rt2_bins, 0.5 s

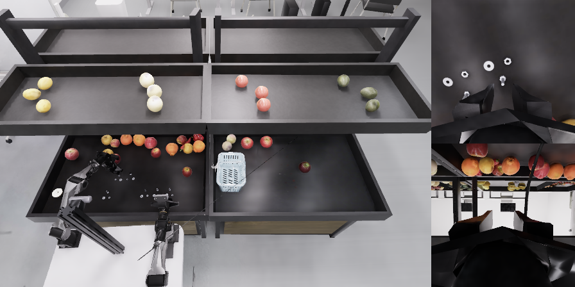R 188 -295 274, 94 -1 -34, 1 100 -1, 29. L 482 136 63, 2 -2 -100, 32 95 -1, 29. Camera -445 -565 1627, 60 -2 -80, -4 -100 0

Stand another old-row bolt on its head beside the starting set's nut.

0 128 128 128 128 128 128 167 127 128 103 129 132 128 171
